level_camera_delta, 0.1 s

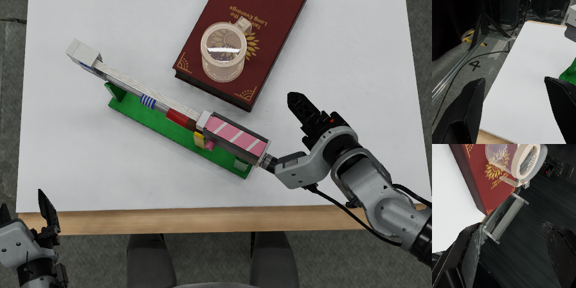R 129 710 187, -35 61 71, -59 -74 34, 52. L -292 744 47, -36 33 87, 93 1 38, 52. Camera 952, 0 98 18, 100 0 0

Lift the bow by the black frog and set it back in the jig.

R493505499503482486501 L500500500500500500499
